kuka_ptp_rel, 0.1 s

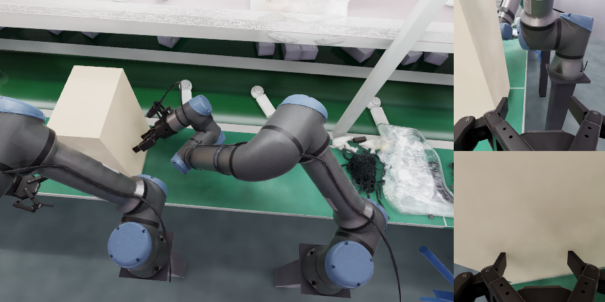R joints -31 -138 -88 3 132 3, 375 400 114, -30 81 -51, 86 0 -50, 88. L joints -2 -118 -97 -126 88 178, 155 607 148, 0 -94 -34, -100 0 0, 88. Camera -91 40 1015, 46 2 -89, 8 -100 2

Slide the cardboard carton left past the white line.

R: PTP_REL {A1 0.24, A2 -0.38, A3 0.92, A4 -0.37, A5 -0.18, A6 0.23}
